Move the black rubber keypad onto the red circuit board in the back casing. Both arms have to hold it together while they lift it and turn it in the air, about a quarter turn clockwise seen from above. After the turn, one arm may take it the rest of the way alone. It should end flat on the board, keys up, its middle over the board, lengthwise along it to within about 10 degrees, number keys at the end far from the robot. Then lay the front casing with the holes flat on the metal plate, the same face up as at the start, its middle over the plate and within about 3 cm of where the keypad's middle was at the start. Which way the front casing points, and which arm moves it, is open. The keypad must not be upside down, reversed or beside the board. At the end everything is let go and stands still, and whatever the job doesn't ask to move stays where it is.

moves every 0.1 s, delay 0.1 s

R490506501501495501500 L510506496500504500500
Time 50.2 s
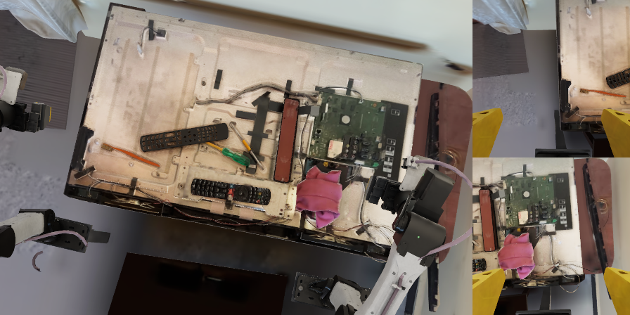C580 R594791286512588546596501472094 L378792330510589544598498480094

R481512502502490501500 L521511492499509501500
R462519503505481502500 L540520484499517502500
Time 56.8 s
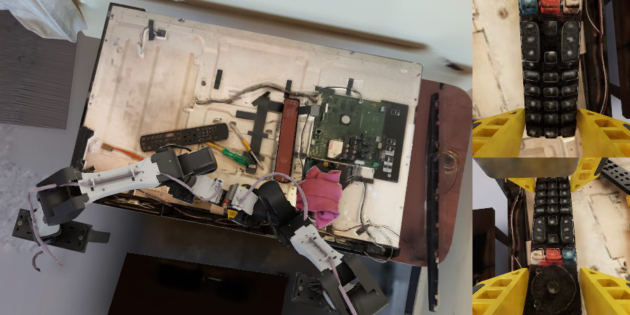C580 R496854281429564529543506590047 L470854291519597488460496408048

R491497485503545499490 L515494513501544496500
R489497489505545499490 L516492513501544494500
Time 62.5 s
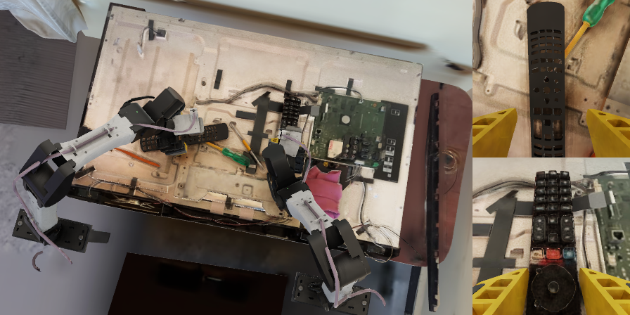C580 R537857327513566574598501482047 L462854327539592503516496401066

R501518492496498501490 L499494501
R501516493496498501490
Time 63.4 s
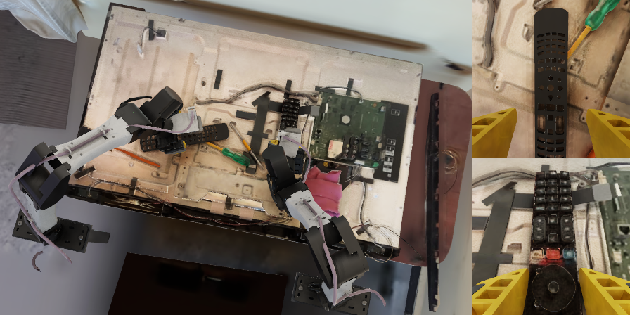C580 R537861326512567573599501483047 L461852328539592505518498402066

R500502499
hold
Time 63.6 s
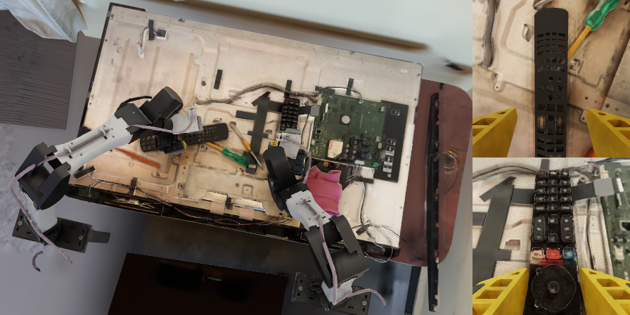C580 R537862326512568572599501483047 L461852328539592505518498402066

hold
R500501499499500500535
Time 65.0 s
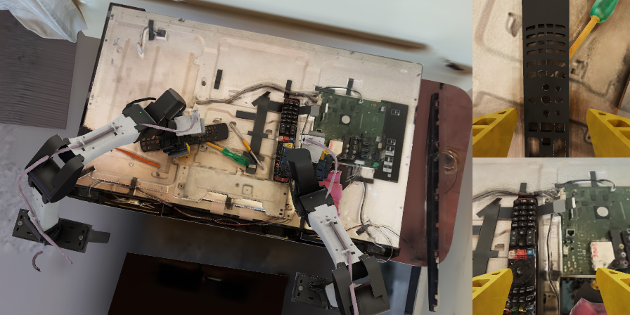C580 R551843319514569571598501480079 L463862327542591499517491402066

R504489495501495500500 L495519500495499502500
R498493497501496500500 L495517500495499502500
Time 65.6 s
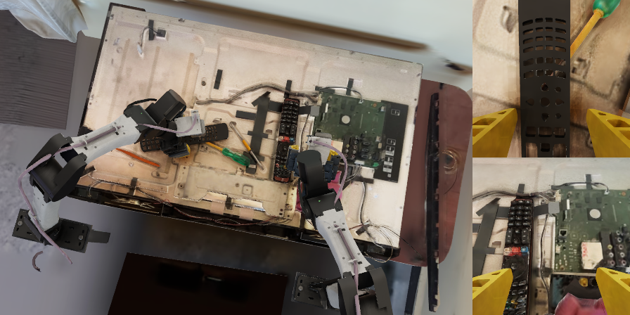C580 R553841318511570571599501483079 L463865327541591498517490402066

R500494500 L499505502
R500498500
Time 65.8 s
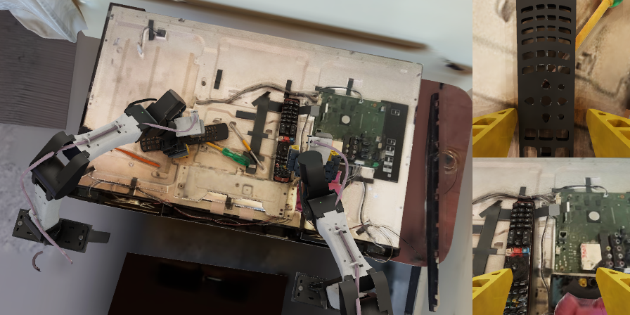C580 R553840318511569572599502483079 L462867327540591496517488402066

hold
hold
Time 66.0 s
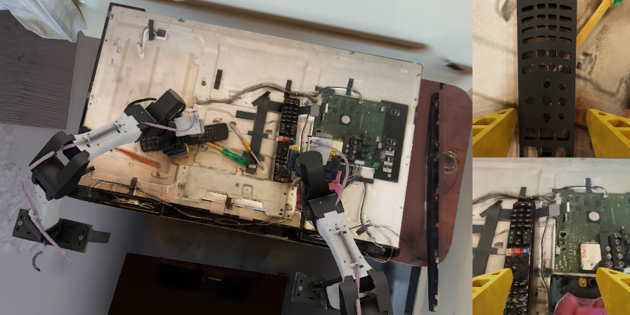C580 R553840318511569572599502484079 L462867327541591496517488402066

hold
L501500501500500500476
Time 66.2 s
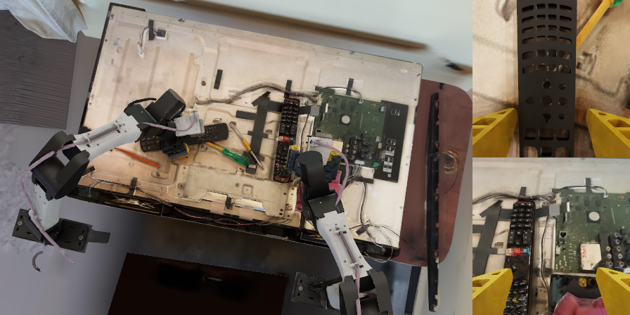C580 R553840318511569572599502484079 L462867327541591496517488402066

L501499501500500500476
L501499501500500500488
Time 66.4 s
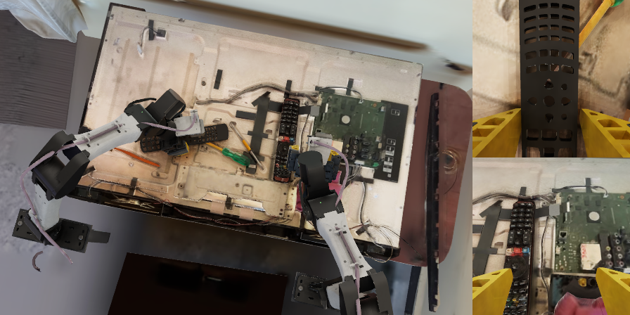C580 R553840318511569572599502484079 L462867327541591496517488402051

L501499500500500500493
L501494500500500500493
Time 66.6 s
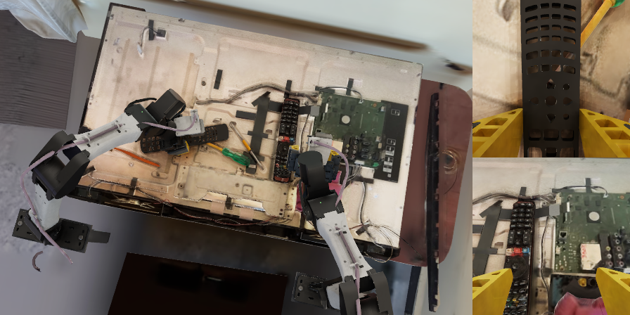C580 R553840318511569572599502484079 L462867327541591496518488402049

L501490500500500500493
L501477500
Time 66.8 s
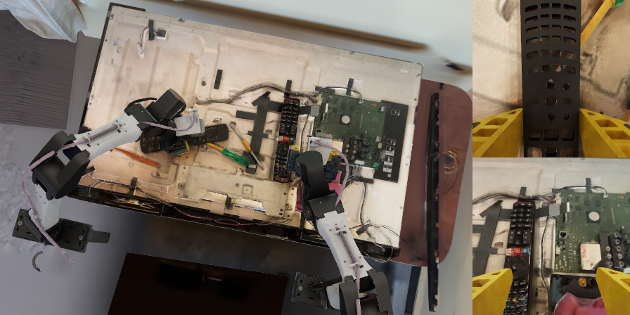C580 R553840318511569572599502484079 L462867327540591495518487402049

L502466500
L515455490504505497490
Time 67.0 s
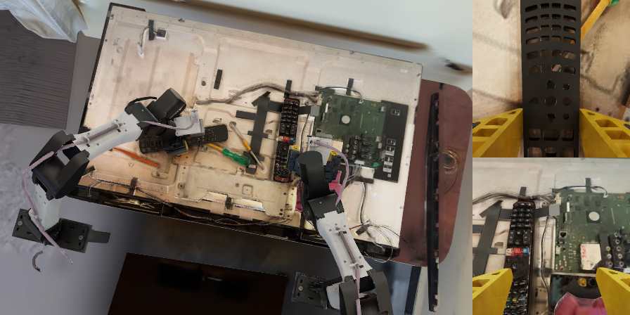C580 R553840318511569572599502484079 L461866326538592494518486403049

L528447479506509496490
L542453464508513495490
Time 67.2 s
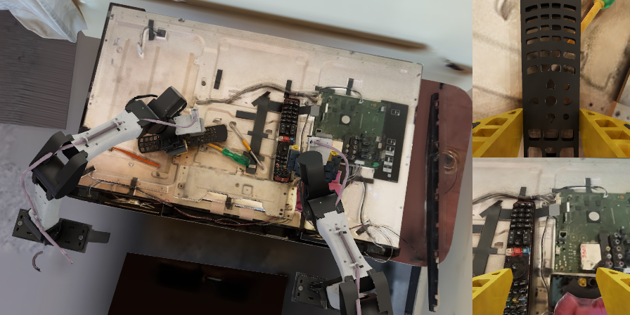C580 R553840318511569572599502484079 L462862325537593492517485403049

L551464454510515494490
L550476450509515496490
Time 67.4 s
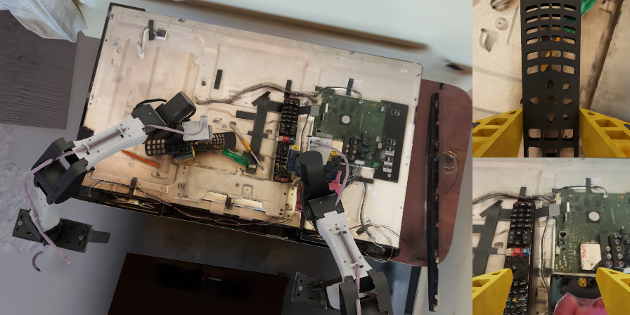C580 R553840318511569572599502484079 L469857319538592491508487401049

L548482453509513497490
L548486456509513498490
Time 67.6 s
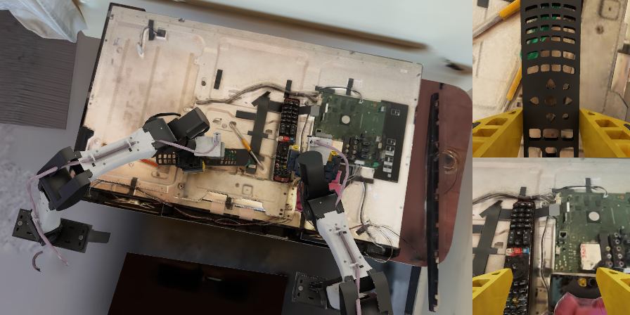C580 R553840318511569572599502484079 L478854310540591490498490401049

L545496454508512501490
L537507459506508502490
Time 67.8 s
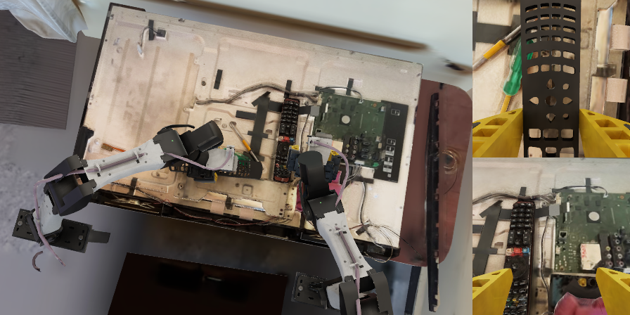C580 R553840318511569572599502484079 L487852302541591490489494401049

L532511465505505502490
L520516481504501501490
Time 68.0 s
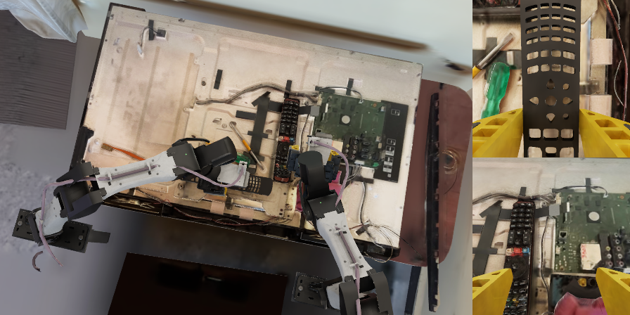C580 R553840318511569572599502484079 L493854294539591488482495402049

L511519492504499500490
L504519499503498500490
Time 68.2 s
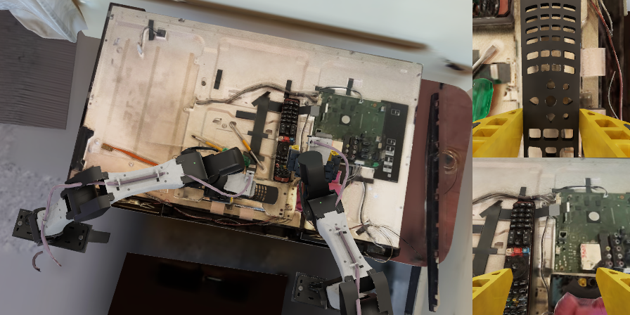C580 R553840318511569572599502484079 L497857291539591488481496402049

L498521499503498502490
L494522498502498504490
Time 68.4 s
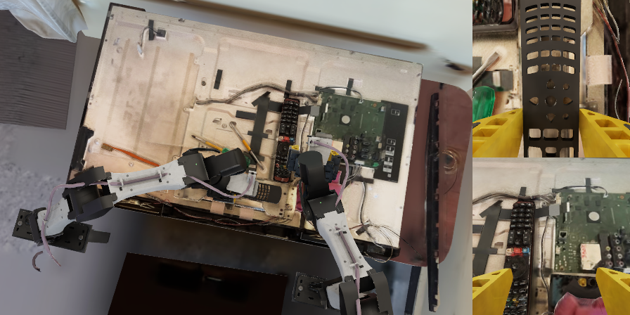C580 R553840318511569572599502484079 L498859291541590490481497402049

L494520497502499504490
L495514497502499503490
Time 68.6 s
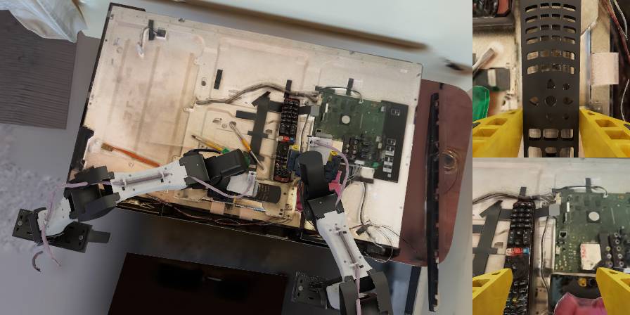C580 R553840318511569572599502484079 L498861292540591490482497402049

L495510497
L495508497
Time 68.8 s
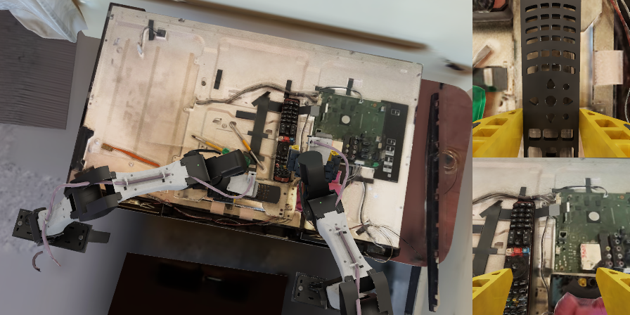C580 R553840318511569572599502484079 L498863292540591490482497402049

L495507497502499502490
L496506497
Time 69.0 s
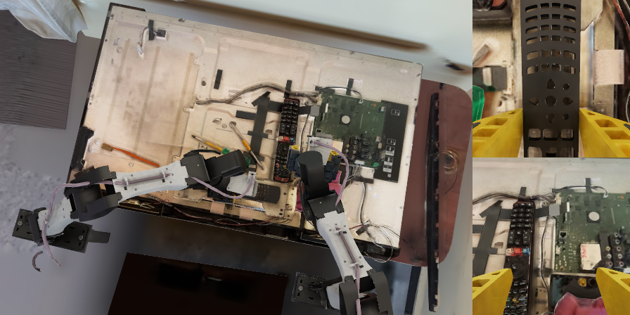C580 R553840318511569572599502484079 L498863292540591490482497402049

L495506497502500502490
L495506497502500502490
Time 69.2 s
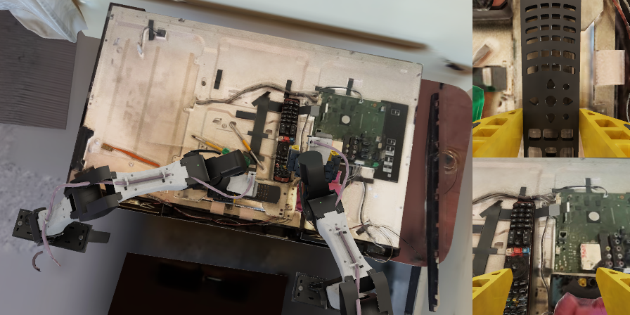C580 R553840318511569572599502484079 L498863292540591490483497402049

L497504497
L499500498
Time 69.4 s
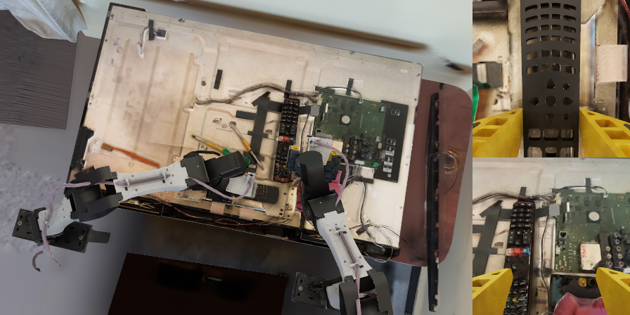C580 R553840318511569572599502484079 L497865291539592491483497402049

hold
hold
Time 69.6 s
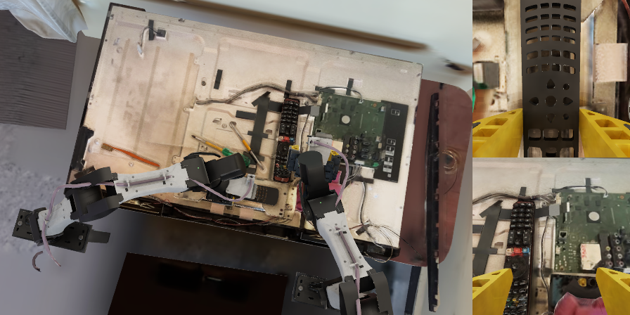C580 R553840318511569572599502484079 L497865291538592491482498402049

L500497501
L501497500
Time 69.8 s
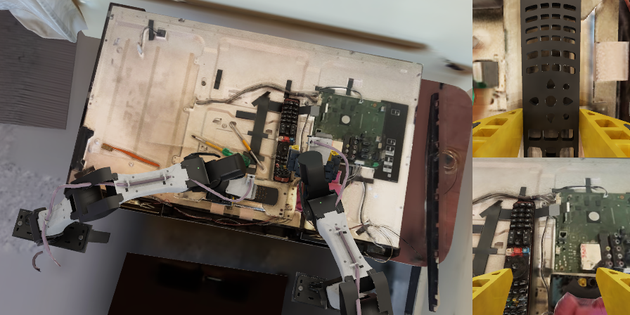C580 R553840318511569572599502484079 L497865291538592492483498402049

L501497500
L501497500
L501497500
L501497500
L501497500
L500497500500500500536
L500497500500500500536
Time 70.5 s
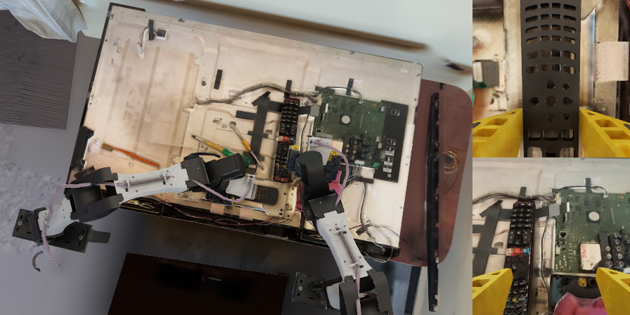C580 R553840318511569572599502484079 L497865291538592492483498402056

L501497500500500499521
L501497500
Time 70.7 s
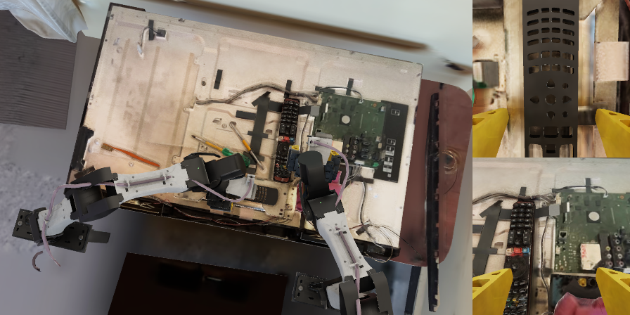C580 R553840318511569572599502484079 L497865291538592492483498402083

L500492500
L499486500
L496473501
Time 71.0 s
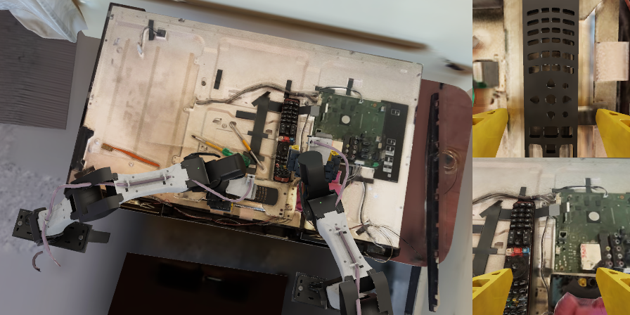C580 R553840318511569572599502484079 L496865291538592492483498402084

L494459502
L485443507501500497500
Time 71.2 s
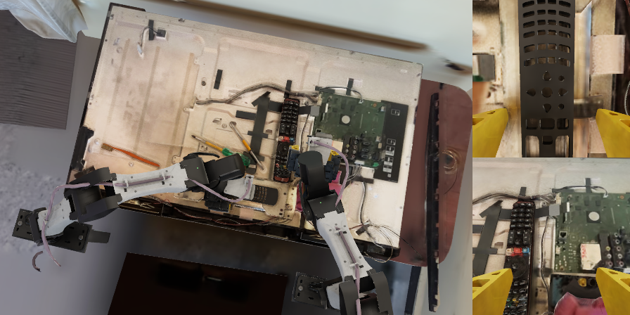C580 R553840318511569572599502484079 L494864290535593491483497402084

L477434511502500495500
L476441512502500494500
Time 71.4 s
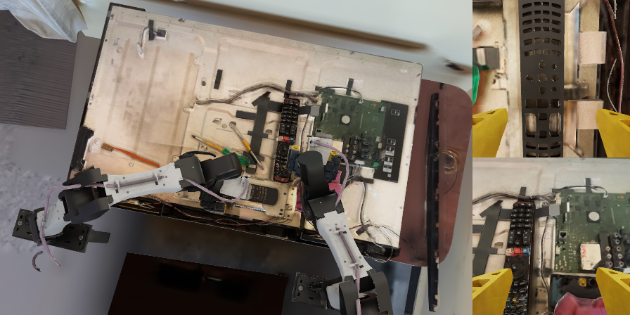C580 R553840318511569572599502484079 L491856289535593491483496402084

L474456513501501496500
L480483508
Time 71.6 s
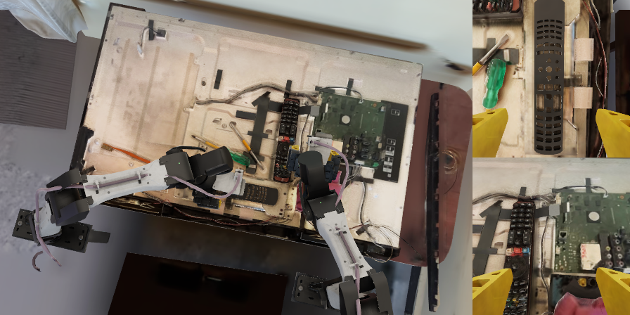C580 R553840318511569572599502484079 L488844292539592493484499401084

L488499503499502501500
L494504500498502501500
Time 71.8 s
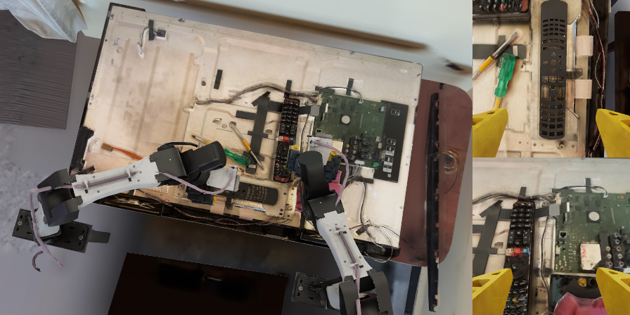C580 R553840318511569572599502484079 L485841293540592494484500401084

L496502500
L497500501
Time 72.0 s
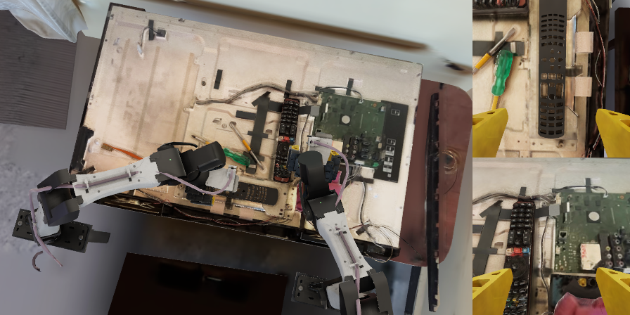C580 R553840318511569572599502484079 L485842293539592493484499401084

L497500501
L497500501
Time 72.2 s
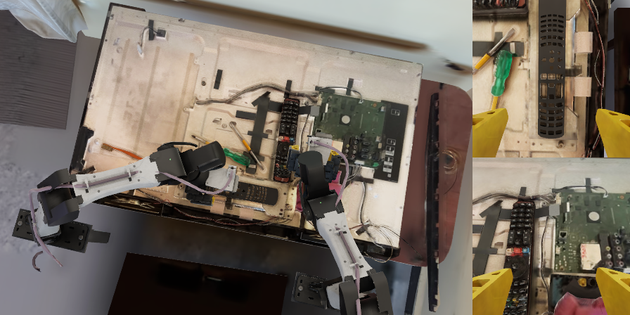C580 R553840318511569572599502484079 L485842293539592493484499401084

L498499500
hold
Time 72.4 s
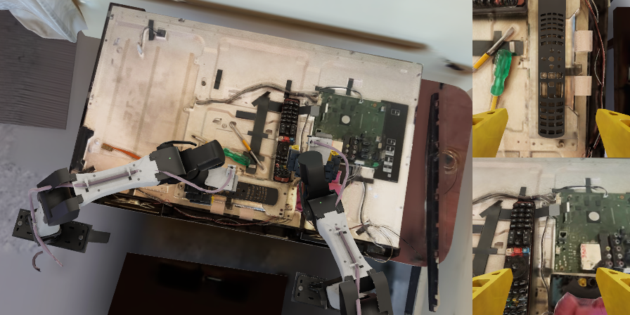C580 R553840318511569572599502484079 L484842293539592492483498401084

hold
hold
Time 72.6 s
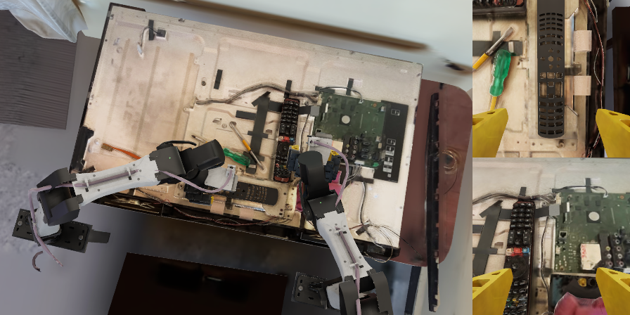C580 R553840318511569572599502484079 L484842293539592491483498402084

hold
hold
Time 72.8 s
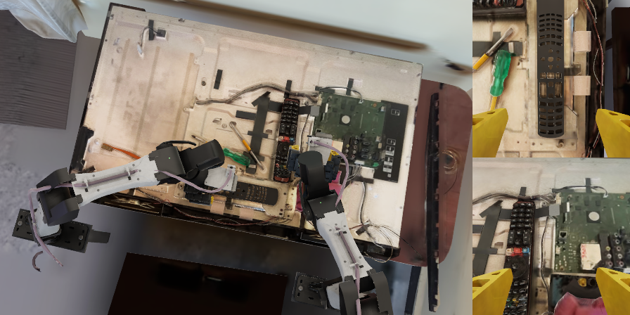C580 R553840318511569572599502484079 L484842293539592491483498402084

hold
hold
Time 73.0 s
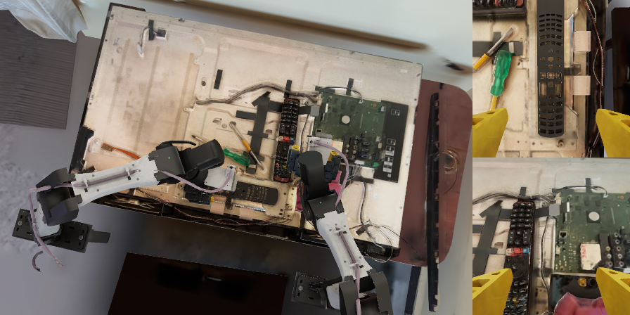C580 R553840318511569572599502484079 L484842293539592491483498402084

hold
hold
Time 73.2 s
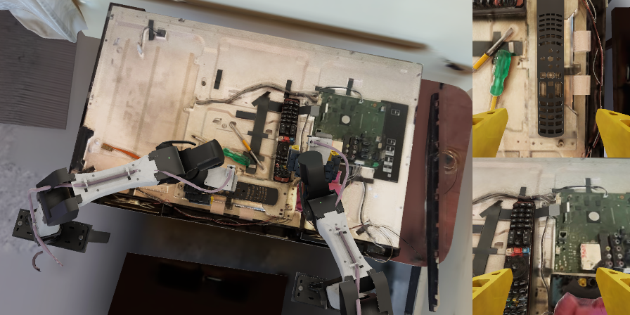C580 R553840318511569572599502484079 L484842293539592491483498402084

hold
hold
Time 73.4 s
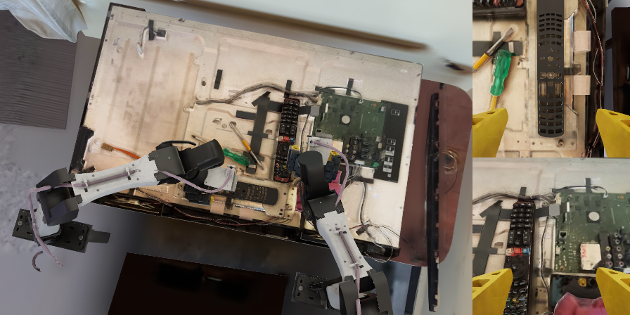C580 R553840318511569572599502484079 L484842293539592491483498402084

hold
hold
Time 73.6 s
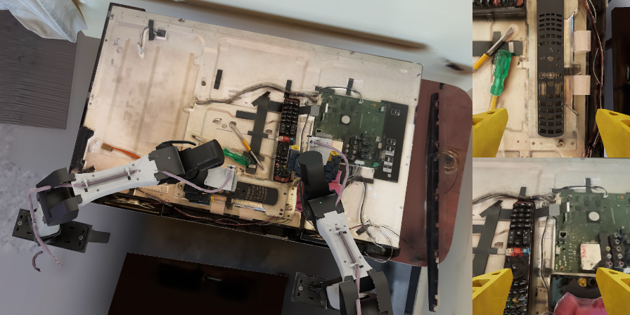C580 R553840318511569572599502484079 L484842293539592491483498402084

hold
hold
